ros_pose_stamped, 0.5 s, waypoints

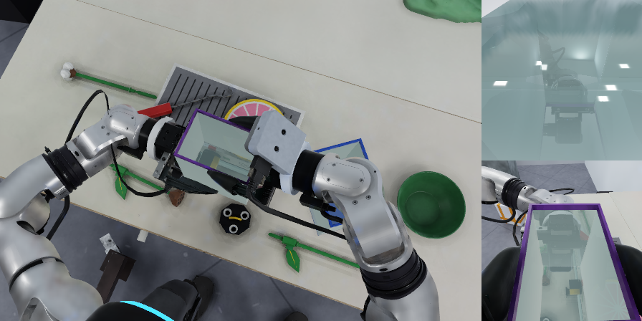R 275 62 280, -6 94 -35, 100 5 -2, 68. L 271 66 220, 4 -98 18, 100 4 0, 80. Camera 135 -28 827, 24 11 -96, 44 -90 0
right_pose: {position: {x: 0.2747, y: 0.0619, z: 0.2805}, orientation: {x: -0.570, y: -0.590, z: -0.387, w: 0.422}}
right_gripper: {position: 0.0680}
left_pose: {position: {x: 0.2709, y: 0.0658, z: 0.2196}, orientation: {x: 0.443, y: 0.462, z: -0.532, w: 0.554}}
left_gripper: {position: 0.0803}

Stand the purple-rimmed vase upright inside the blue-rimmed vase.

right_pose: {position: {x: 0.2743, y: 0.0614, z: 0.2846}, orientation: {x: -0.566, y: -0.591, z: -0.390, w: 0.422}}
right_gripper: {position: 0.0281}
left_pose: {position: {x: 0.2696, y: 0.1334, z: 0.2049}, orientation: {x: 0.436, y: 0.473, z: -0.532, w: 0.551}}
left_gripper: {position: 0.0816}
